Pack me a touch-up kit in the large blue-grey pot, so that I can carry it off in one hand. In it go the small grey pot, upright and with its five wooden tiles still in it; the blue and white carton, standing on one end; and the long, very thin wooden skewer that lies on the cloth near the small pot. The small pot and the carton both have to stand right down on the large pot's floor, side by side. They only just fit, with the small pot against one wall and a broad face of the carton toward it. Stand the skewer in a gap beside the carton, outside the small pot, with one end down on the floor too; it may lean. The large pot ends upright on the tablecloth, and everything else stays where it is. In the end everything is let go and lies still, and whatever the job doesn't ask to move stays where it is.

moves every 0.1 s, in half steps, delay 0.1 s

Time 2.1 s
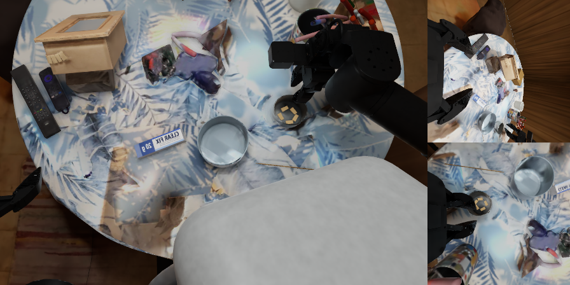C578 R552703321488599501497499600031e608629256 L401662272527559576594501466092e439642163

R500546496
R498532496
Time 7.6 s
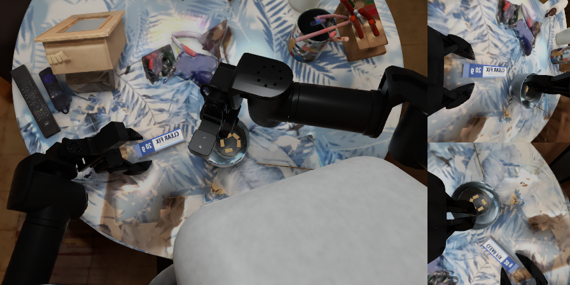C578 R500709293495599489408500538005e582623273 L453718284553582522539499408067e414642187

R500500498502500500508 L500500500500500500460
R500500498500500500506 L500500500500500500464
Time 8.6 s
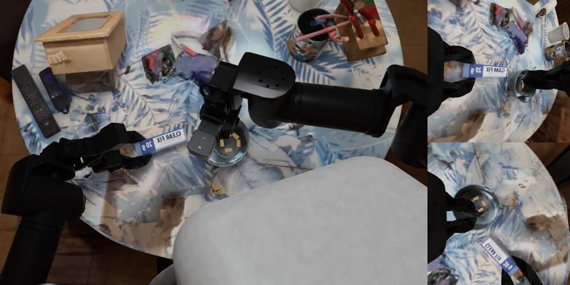C578 R501704293496599489408500538012e583622273 L455709284553581524532507405038e412640185

R527448488498526506500 L534416499548552520490
R556464477495550510500 L534436499548552520490
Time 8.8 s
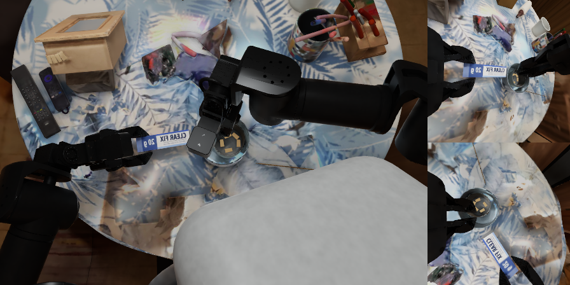C578 R502697293493599489411499545012e588621272 L459697285552580530509530405038e407634182

R578486460491562511500 L536452497546552520490
R576494454493564515500 L534456497546552520490
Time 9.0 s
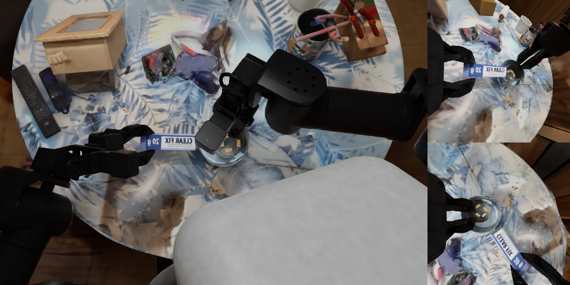C578 R508696291489599489420498560012e595622269 L462693285552579533494542409038e404631181

R578506452493566515500 L534462497547552518490
R578512452491566513500 L534462499547552518490
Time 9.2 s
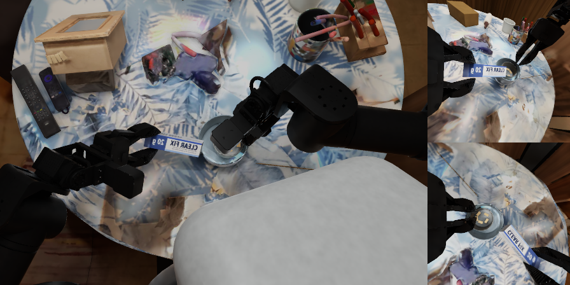C578 R516695287481598491438495578012e605625262 L466689285553576537475556421038e401628181

R578522450491566513500 L534466499544552520490
R580530453491566515500 L534466499546552520490
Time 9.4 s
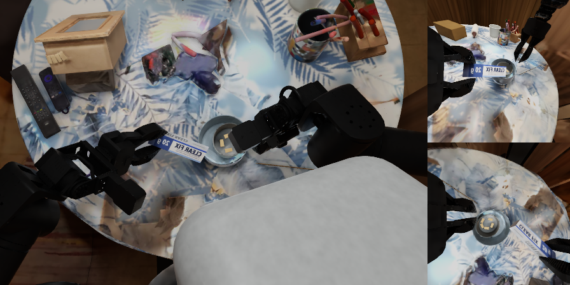C578 R524697283474597494459495591012e614627252 L469685285555573540457566438038e398625183

R578540452489562513500 L538464499548552520490
R576544458491562511500 L538466499546552520490
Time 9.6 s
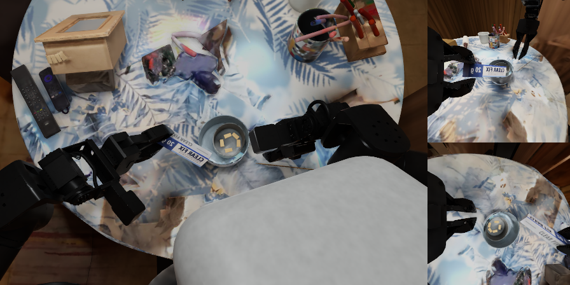C578 R534702279467595499487496599012e622629238 L474681285558570542440572465038e395622186

R555536465493546509500 L538466501547554518490
R541526471494530505500 L538468499547554518490
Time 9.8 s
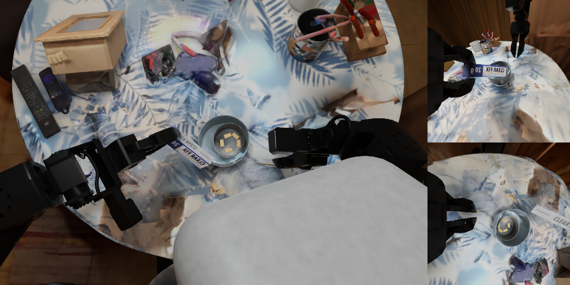C578 R540706275465593504505498600012e625630228 L478678286562566542431571490038e393620189

R517510487498514504500 L538472499546552520490
R506502495 L540474499549552518490
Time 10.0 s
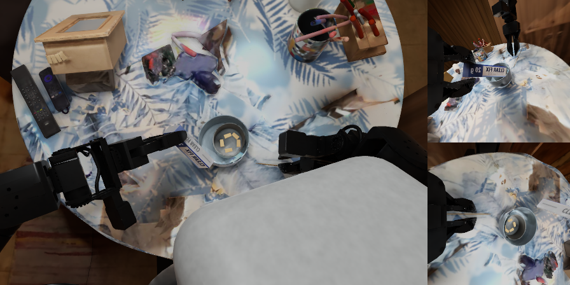C578 R542707274464593505510499599012e627630224 L480676286564564542427567509038e392619192

L540476497549552518490
L541480495547552518490
